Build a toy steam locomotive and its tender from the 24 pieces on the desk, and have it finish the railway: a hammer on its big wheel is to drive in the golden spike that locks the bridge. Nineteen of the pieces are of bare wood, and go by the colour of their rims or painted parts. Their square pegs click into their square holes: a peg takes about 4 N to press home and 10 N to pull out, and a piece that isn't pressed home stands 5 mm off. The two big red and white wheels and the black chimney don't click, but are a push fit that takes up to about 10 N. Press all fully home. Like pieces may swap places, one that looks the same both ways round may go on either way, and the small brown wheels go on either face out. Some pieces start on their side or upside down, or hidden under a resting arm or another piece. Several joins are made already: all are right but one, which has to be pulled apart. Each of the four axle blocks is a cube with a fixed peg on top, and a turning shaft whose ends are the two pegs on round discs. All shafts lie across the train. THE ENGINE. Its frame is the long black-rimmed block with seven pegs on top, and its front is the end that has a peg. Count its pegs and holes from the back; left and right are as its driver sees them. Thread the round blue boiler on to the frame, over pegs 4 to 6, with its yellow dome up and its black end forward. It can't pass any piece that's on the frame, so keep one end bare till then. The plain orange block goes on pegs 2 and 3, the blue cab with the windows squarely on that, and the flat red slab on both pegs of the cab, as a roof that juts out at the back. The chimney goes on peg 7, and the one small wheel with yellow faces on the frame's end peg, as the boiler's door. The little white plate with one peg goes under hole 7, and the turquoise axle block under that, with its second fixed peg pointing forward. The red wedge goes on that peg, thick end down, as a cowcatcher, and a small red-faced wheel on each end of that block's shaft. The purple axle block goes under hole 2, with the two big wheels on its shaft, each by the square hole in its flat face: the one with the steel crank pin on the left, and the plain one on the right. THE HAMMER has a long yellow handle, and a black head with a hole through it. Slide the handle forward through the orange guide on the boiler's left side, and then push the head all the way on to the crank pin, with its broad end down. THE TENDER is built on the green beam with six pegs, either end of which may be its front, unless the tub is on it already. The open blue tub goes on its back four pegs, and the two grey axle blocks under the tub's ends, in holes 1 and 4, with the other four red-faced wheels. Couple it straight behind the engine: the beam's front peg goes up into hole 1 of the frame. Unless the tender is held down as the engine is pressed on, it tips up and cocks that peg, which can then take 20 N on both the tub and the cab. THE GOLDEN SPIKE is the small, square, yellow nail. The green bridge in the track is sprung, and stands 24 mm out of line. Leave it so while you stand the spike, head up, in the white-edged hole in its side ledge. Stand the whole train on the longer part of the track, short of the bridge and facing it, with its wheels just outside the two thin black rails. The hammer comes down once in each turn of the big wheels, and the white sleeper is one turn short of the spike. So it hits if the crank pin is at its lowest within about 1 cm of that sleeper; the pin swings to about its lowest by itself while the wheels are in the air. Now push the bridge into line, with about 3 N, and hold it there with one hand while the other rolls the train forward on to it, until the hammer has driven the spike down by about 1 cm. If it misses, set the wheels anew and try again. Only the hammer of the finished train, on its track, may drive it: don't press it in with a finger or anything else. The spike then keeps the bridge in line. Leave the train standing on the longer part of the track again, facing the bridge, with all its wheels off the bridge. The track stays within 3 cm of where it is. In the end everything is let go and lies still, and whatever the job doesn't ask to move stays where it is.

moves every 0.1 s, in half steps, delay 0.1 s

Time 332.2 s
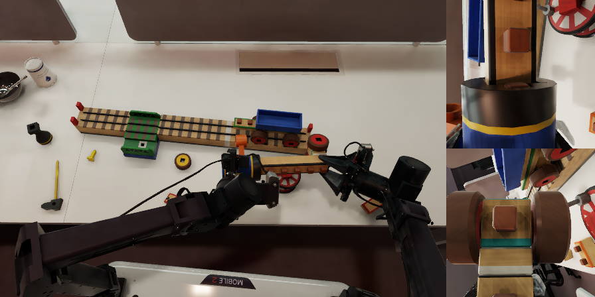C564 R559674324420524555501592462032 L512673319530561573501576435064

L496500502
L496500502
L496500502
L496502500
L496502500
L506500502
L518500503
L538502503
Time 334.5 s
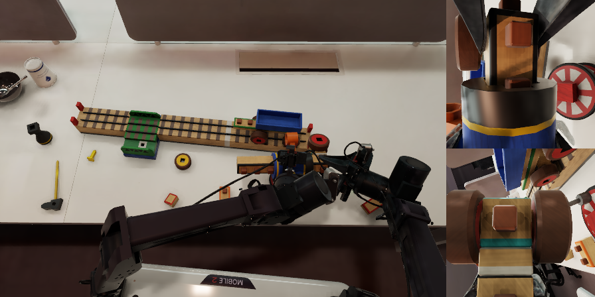C564 R559674324419523554501592462032 L543673321531562572501576435064

L508502501
L510500501
L504500502
hold
L496502502
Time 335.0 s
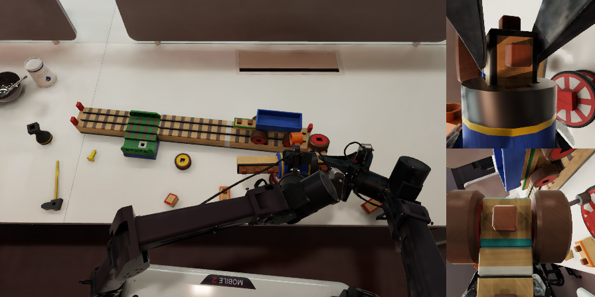C564 R559674324420524555501592462032 L546674321531562572501576434064

L496502502
L496500502
L494500502
L494502502
L496502502
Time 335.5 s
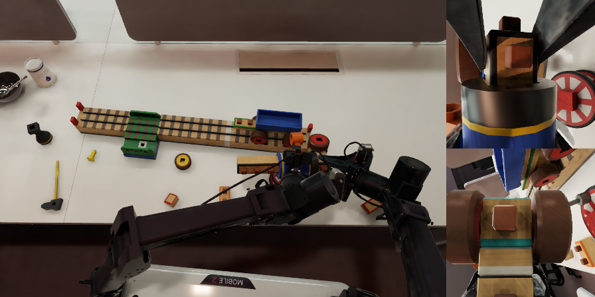C564 R559674324420524555501592462032 L546673321531562572501576435064

L496500502
L496500502
L496502502
L496502502
L496500502
L496500502
L494500504
R500498498500498500490 L493500509502496502490
L494500506
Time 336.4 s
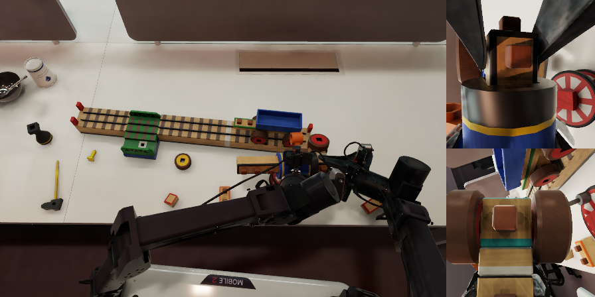C564 R559674324419523554501592462032 L546673321530561573501576435064

L494500506
L494500506
L496498506
L496498506
L496500506
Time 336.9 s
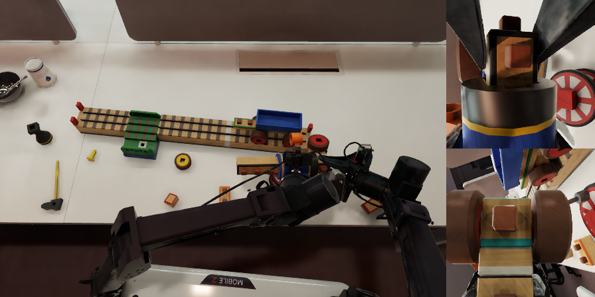C564 R559674324419524554501592461032 L546674321530561573501576435064

L496500506
L496500506
L496500506
L496500504
L496500504
L496500504
L496500504
L496500504
L496500504
L496500504
L496500504
L496500504
L496500504
L498500502
L498500502
L496500502
R498500498500500500514 L498500502
R498500498500500500514
R500500500500500500511
R511514513496510494500 L518500479496508494490
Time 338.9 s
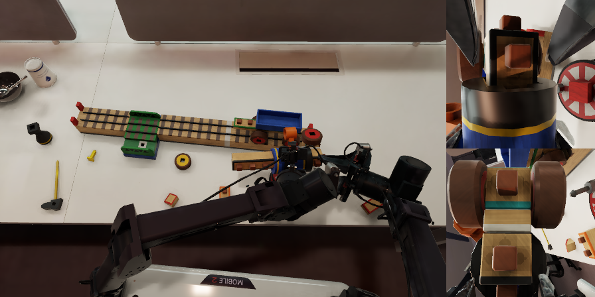C564 R557671322416520551501593464043 L542674326523559577503579438064

R511516513496510494500 L533500461491516491490
R509512511496510494500 L528500472491512493490
R507508508498506496500 L512494493496506494490
R504504504 L504494500
L502496500
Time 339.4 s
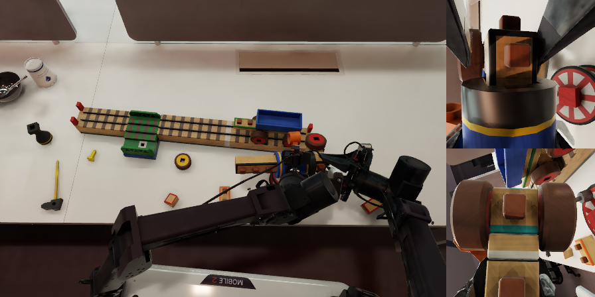C564 R558673324419523554502593462043 L545674322528562574501576436064

L500496500
hold
hold
hold
hold
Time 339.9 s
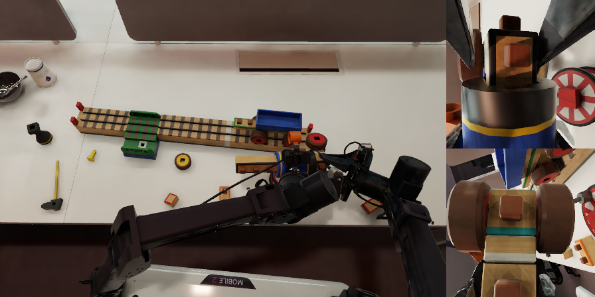C564 R558673324419523554502593463043 L545674322529561573501576436064

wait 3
R500502502498506498500
R500502504498514496500
R502500504498518494500
R502496506500520494500
R504498506500520494500
R504500506500520494500
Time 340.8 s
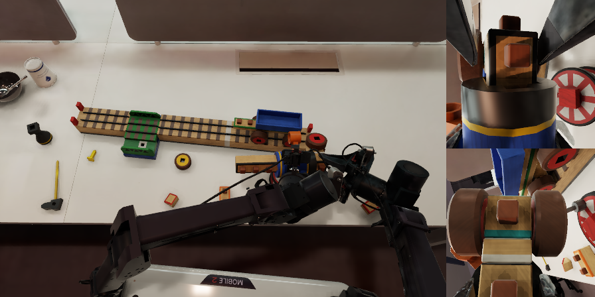C564 R559674324428528563502592461043 L545674322529561573501576436064

R504498506498520494500
R502498506498520494500
R504500506498520494500
R504502506498522494500
R505500508500520494500
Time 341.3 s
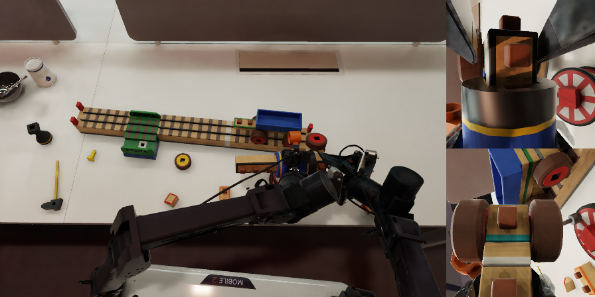C564 R559674325438533571502591459043 L545674322529561573501576436064

R505498508500520494500
R504498506500514496500
R504498502500506500500
hold
hold
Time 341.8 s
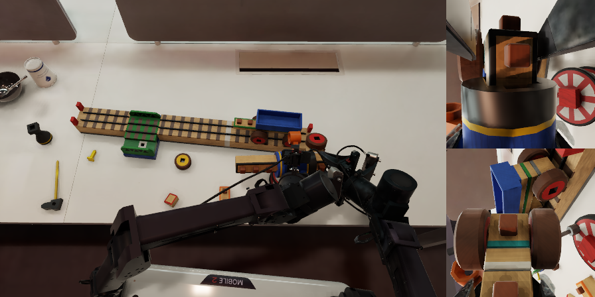C564 R560675326446536577502591459043 L545674322529561573501576436064

hold
hold
R498498500500500500460
R500498500500500500460
R500498500500502500470
R500498500500500500470
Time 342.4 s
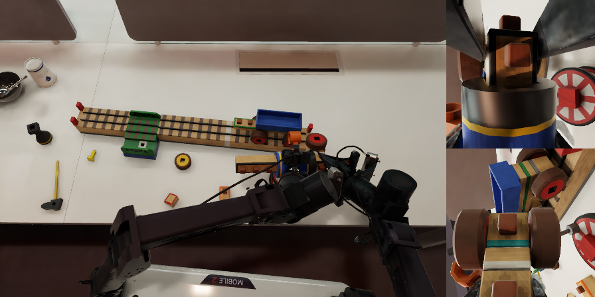C564 R560675326446536577501591459032 L545674322529561573501576435064

R502498500500500500470
R500500500
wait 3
R500498500 L496500504502498502490
L493502509502496502490
L492502507
L492502507
L494500506
L494500506
R498496500 L492500507
R498496500 L494500506
L494500506
L494500506
L494500506
L496500504
L496500504
L496500504
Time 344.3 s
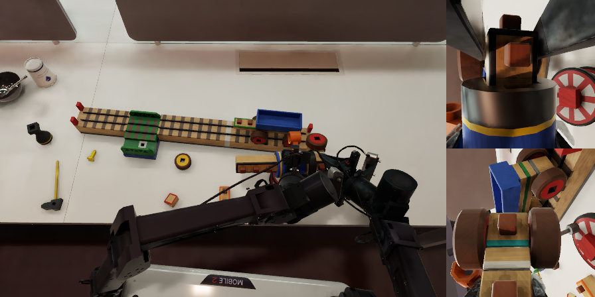C564 R560674326446536576501591458032 L545674322529561574502577436064

L496500504
L496500504
L496500504
L496500502
L496500502
L496500502
L496500502
L496500502500498502516
L496502502500498502516
L498502502500500500513
L508508493496506500500
L509510491496506500500
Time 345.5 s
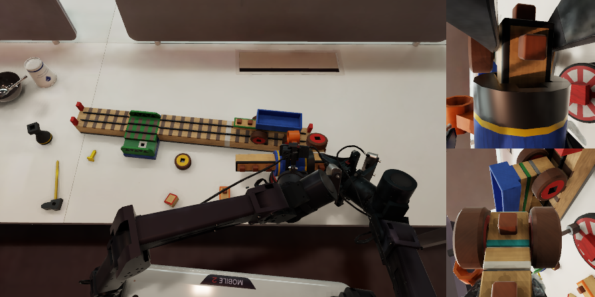C564 R560675326447536577501591458032 L543673324526559576503578438079

L507508491496506500500
L507506491496506498500
L507506491496504498500
L507504491
L506500494
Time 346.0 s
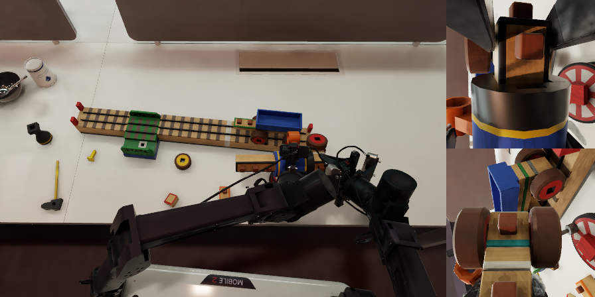C564 R560675326447537576501591458032 L543674324526560576502578437079

L506500494
L506502494
L506502496
L504500496
L504500496
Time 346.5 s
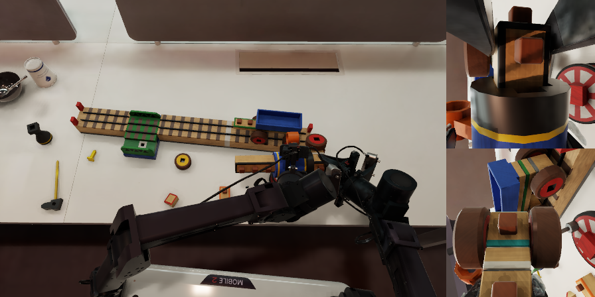C564 R559675325446536576501591458031 L544674324527560575503577437079

L502502496
hold
hold
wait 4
L495492482
L487482465
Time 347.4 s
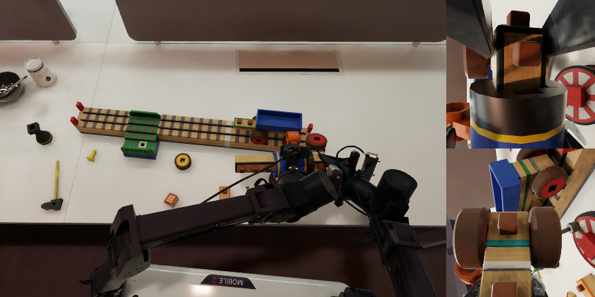C564 R559674326446536576501591458031 L544673323528561575503577436079

L482470449
L478466449
L473462456498498496500
L469456458493498490500
L468452478488498479500
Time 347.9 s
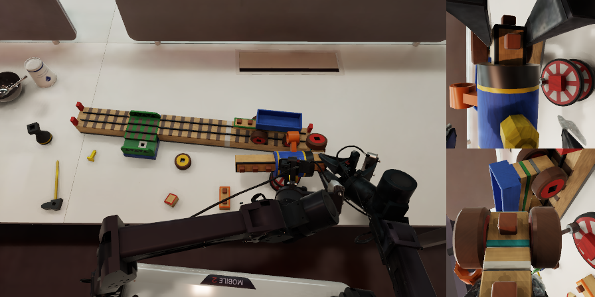C564 R559674326446536576501591458031 L541666311530561573504576435079

L473456490484502469500
L479462510483504465500
L485458517483504461500
L488456523485506459500
L488456523487508459500
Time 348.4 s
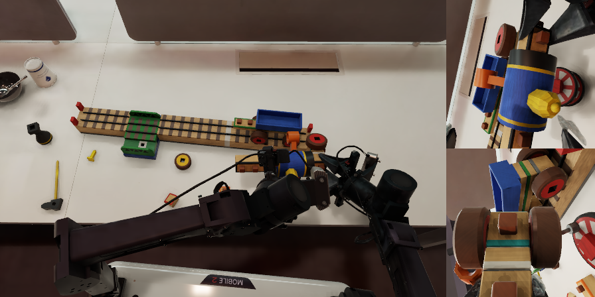C564 R559674326446536576501591458031 L535656311546560565520564426079

L486452525491512457500
L486448527493512456500
L484442525499514456500
L480440524503516458500
L473438518507518459500
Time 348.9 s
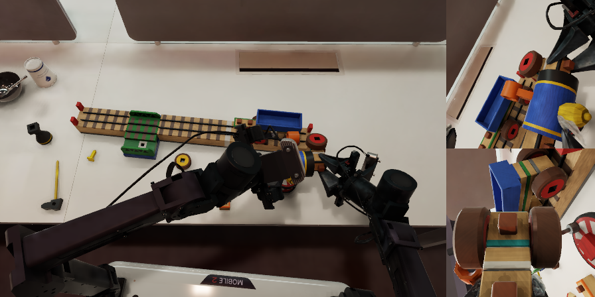C564 R559674326446536576501591458031 L529644318570543556534549420079

L469434514511520459500
L463434509517522461500
L458434503519522462500
L454438495526522466500
L449440488528522468500
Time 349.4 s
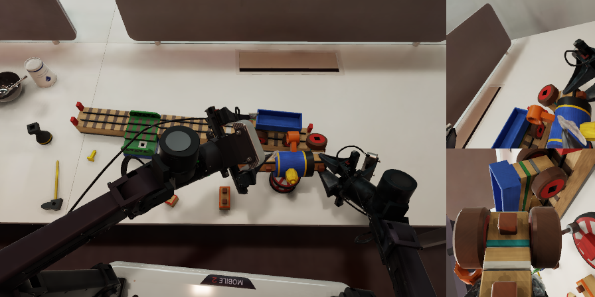C564 R559674326446536576501591458031 L519632320585518549537545419079

L446446478532522472500
L444452472536520475500
L441460464539520479500
L441468458541520481500
L464478471527514488500
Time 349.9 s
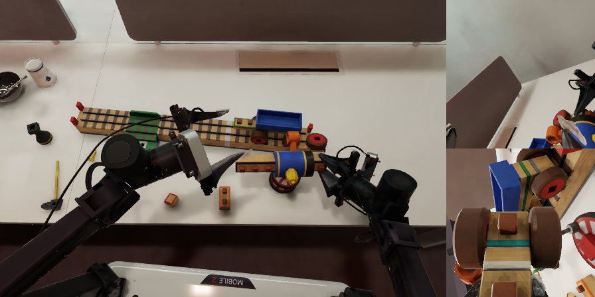C564 R559674326446536576501591458031 L505622315593489536536556426079

R486480501502492500490 L465486466527512492500
R470460504502484502490 L455496459532512494500
R472464502502484502490 L465496466528510496500
R468454496504482502490 L473496466526510498500
R465446492502480502490 L472506468524508498500
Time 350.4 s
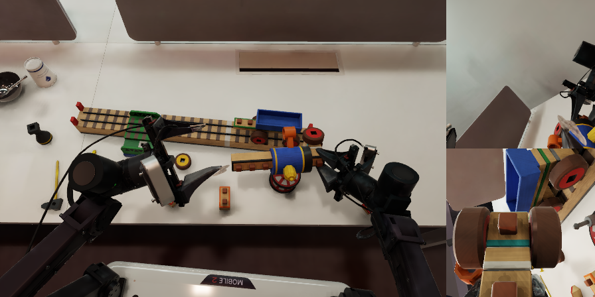C564 R556669327442534574504592460031 L496620307594477523533569435079

R457430493506478502490 L467512460528508500500
R469452492504482502490 L480506473520506499500
R471456488502484502490 L482508471520506501500
R469448484500482502490 L478518468522506502500
R463430483504480502490 L473522458526508504500
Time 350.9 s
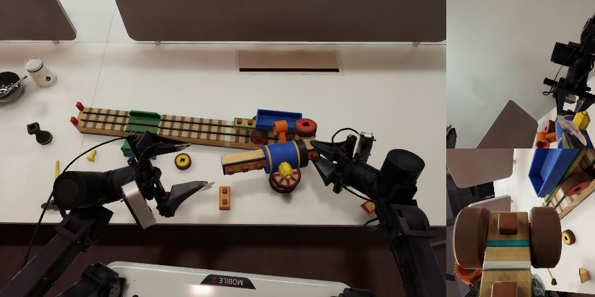C564 R549655326432531567508593465031 L489622298595473512530579447079

R471450484504484502490 L482514471520506503500
R472458480502482502490 L484516473518504505500
R470452476500480502490 L482524469521504507500
R460432471504476504490 L479530461525506506500
R468452476502482504490 L486522477516504505500
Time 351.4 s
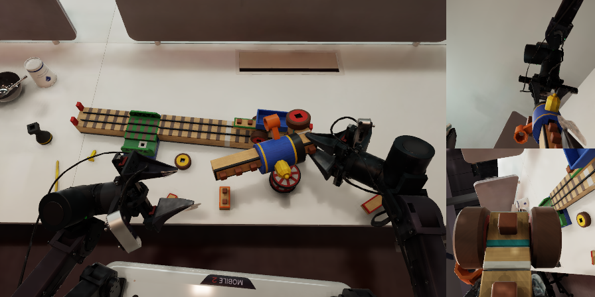C564 R543642323425527560511595471031 L484626290597474504525587458079

R466462474500478502490 L491518481514502505500
R460460473496474502490 L489520481512502505500
R458456469498472502490 L491524483512502505500
R450468468494466504490 L495512490508502503500
R444484474490464505490 L500506502
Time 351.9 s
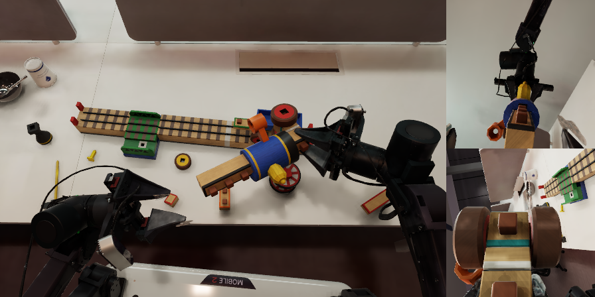C564 R534631319415524546514596476031 L481629283597477498521593469079

R436508481482460505490 L500504506
R441518484480460505490 L501504508
R459516487484470503490 L500504506
R467512486486476503490 L500504506
R467506482488476505490 L500502506
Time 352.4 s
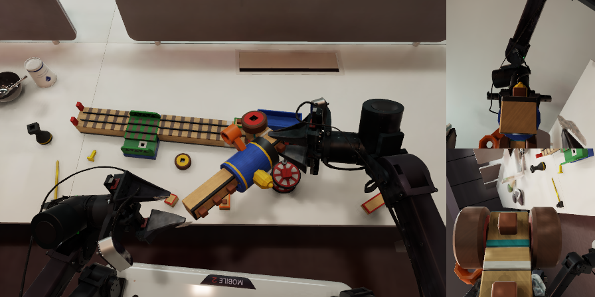C564 R523633318406526523519594471031 L481630283597478497520593470079

R466506480488476507490 L500502506
R472506480488480505490
R483502483490484505490
R487494481492484505490
R486492479492484507490
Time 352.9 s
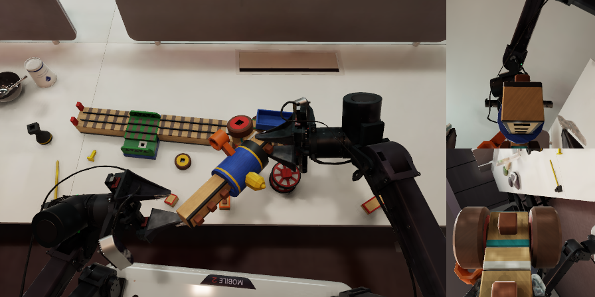C564 R517635317404525511521593469031 L481630284598478498520593469079

R484490475492484507490
R482488475490484507490
R484488477492484505490
R490492479492488505490
R497496480492492505490
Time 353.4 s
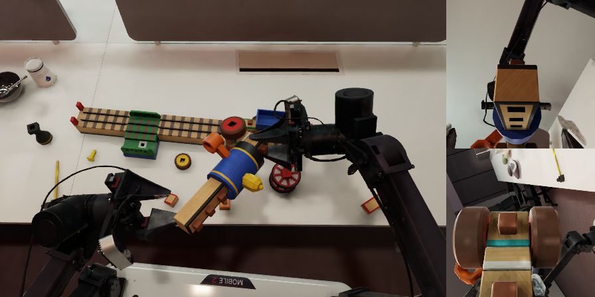C564 R514634316403524505521593469032 L481630284598478498520593469079

R499496482492492505490
R499494482494492504490
R499494482492492505490
R499494482492494505490
R499496486494494502490
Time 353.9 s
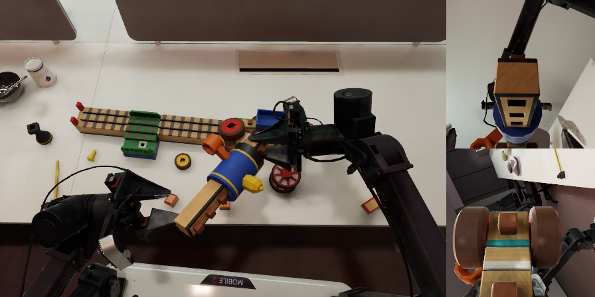C564 R514634315403523503521593469032 L481630284598478498520593469079

R499498492
R500498494
hold
hold
hold
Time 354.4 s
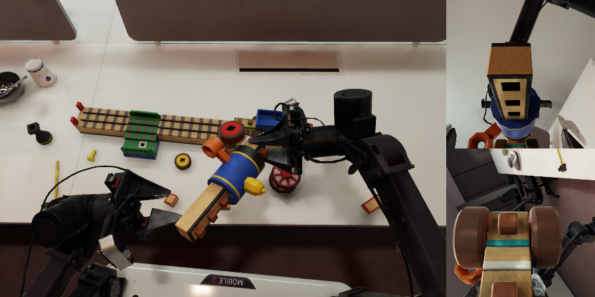C564 R514633314402522500520592466032 L481630284598478498520593469079

L522496500498500498472
L538492499496500498472
L532494506496498500484
L527496508
L526494504
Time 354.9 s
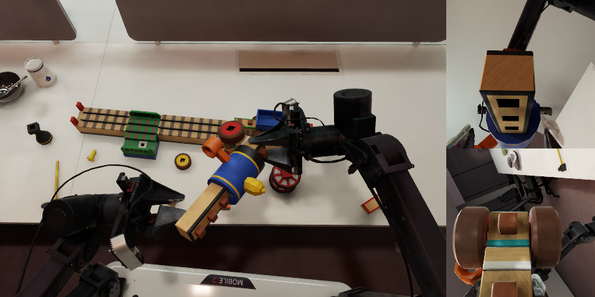C564 R513633314402522500521592466032 L487629284597477497520592467052

L526492500
L518494501
L514494501
L512492499
L514492499
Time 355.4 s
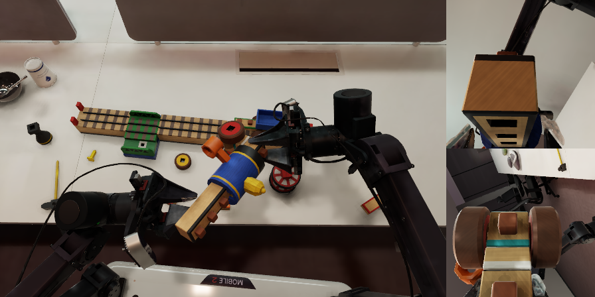C564 R513633314402522500521592466032 L492629284597478498520592466052

L514494499
L516492497
L510492497
L504494498
L500496498
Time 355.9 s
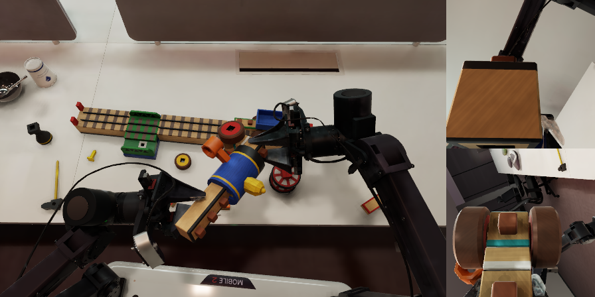C564 R513633314402522500521592466032 L495628284598478498520592466052

L500496496
L500496496
L500496496
L500496498
hold
hold
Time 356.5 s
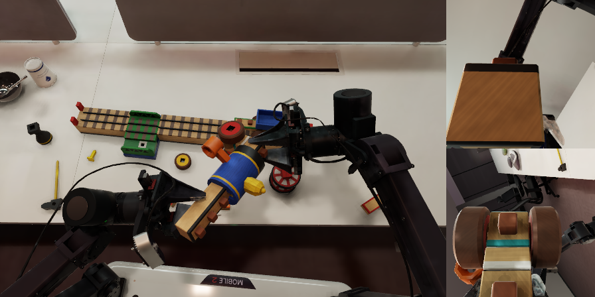C564 R513633314402522500521592466031 L495628284598478498520592467052

L500500498500500498460
L500500500500500498460
L500498500500500498462
L500500500500500500470
L500500500500500500469
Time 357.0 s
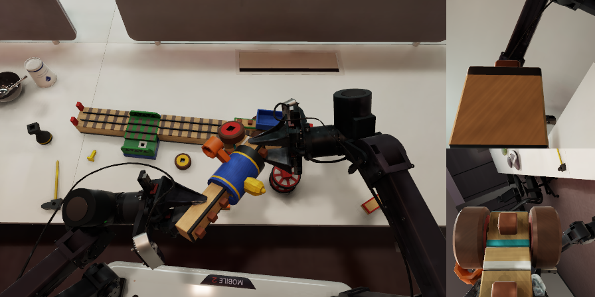C564 R513633314402522500521592467031 L495628284597478498521592467031

L500502500500500500469
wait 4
R500500500502500500518
R500500502502500500518
R500500502500500500515
R500506504 L500494500
R500506504 L498494500
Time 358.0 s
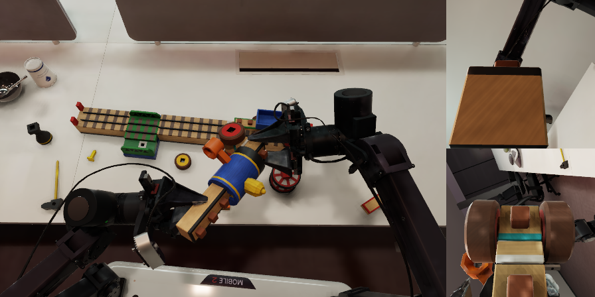C564 R513632313402521499520592467048 L495629284598478498520592466031

R500506504 L498496500
R500506504 L500496500
R500506506 L500496500
R500506504 L500496500
R500504504 L498496500
R502504502 L498496498
R502504502 L500496498
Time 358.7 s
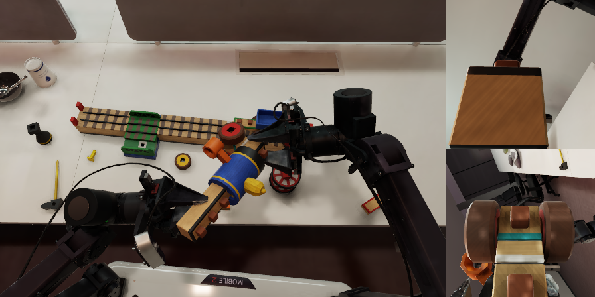C564 R513633313402521500520592467048 L495629284598478498520592466031

L500496498
L500496498
L500496498
L500496498
L500496498
L498496500
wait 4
R520498499 L489498521502490500490
R542496497 L479498542500482500490
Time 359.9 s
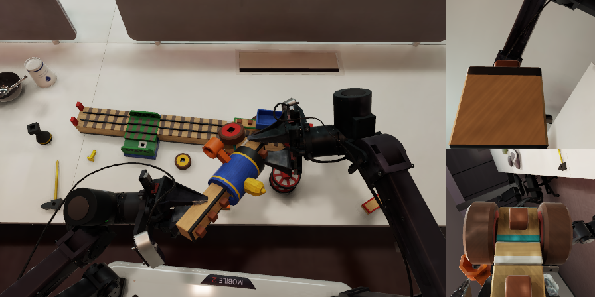C564 R514633313402522500521592467048 L495629285598478499520592466031

R552494496502500500500 L466500561500472500490
R548494493 L459500565500470498490
R538496493 L462500555500474498490
R526508494502494496500 L460502551500474500490
R518518497501494492500 L454506555498472500490
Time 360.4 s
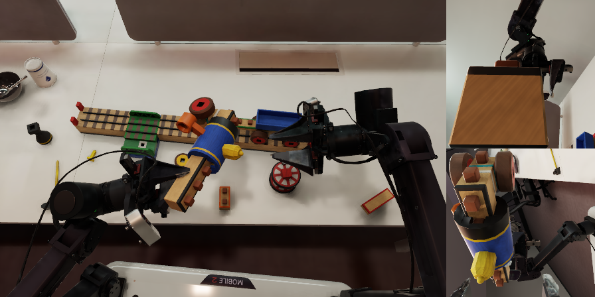C564 R525633314403524501522592468048 L486627299595477520528592472031

R514522497501494490500 L456508553498472500490
R502538498499494482500 L451508550498472500490
R492554499498492474500 L445508550498472500490
R490552499496492476500 L453506544498476500490
R486556497496490474500 L462506533498480500490
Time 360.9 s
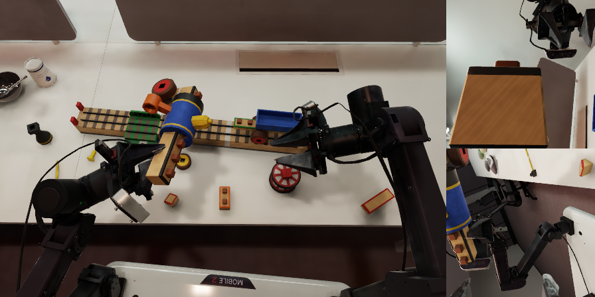C564 R526642314407537497536588468048 L474628310589478540533592479031

R482564495498490468500 L466506527498482500490
R484554495498492474500 L471506520498486498490
R484556497498492474500 L485506511496492498490
R480564497498492470500 L496506504
R484556499498494474500 L498506504
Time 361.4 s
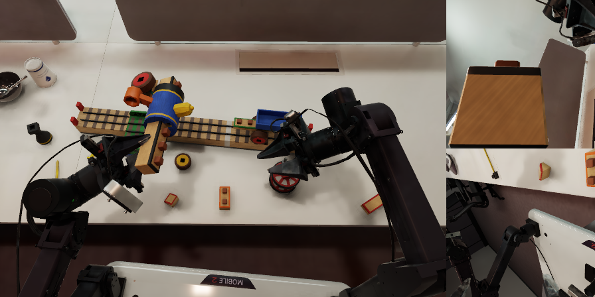C564 R522655313418556489556578471048 L468628315584477549535592482031

R482558499500496472500 L498508504
R478564500502494468500 L498506504
R482556499500496474500 L498506504
R482556499502498472500 L498506506
R480562501506498468500 L498504504
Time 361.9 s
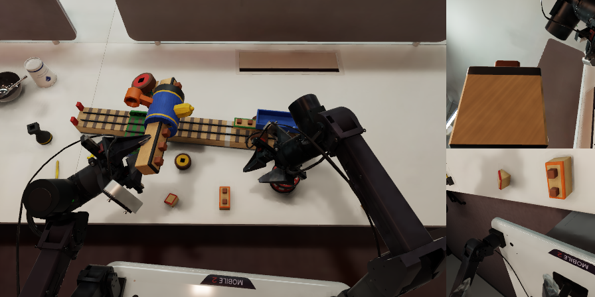C564 R517669313433573485574563477048 L468628315584478549535592481031

R484552501504498474500 L498502502
R482554501506500473500
R476560502512500467500
R482546503510500475500
R480546503512500475500
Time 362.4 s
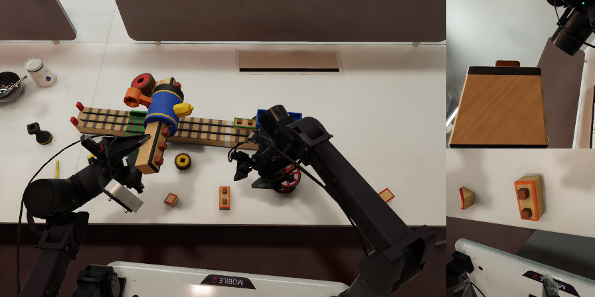C564 R511683312454588489589544485048 L468628315584478550535592481031

R480554505516502471500
R470564504521502464500
R470560502524502466500
R482536507518504479500
R486530505519502481500
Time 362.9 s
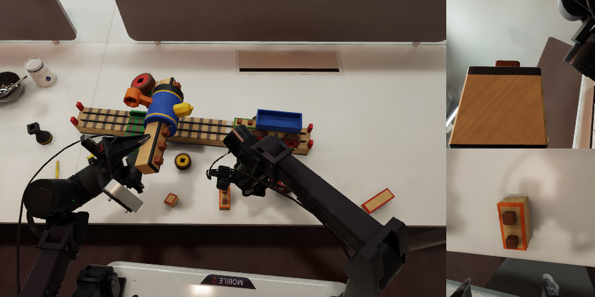C564 R505695312475597502597525493048 L468628315584478550535592481031

R486528503519502481500
R486530503518502479500
R486526499517500481500
R492520503517502483500
R494516500515500485500
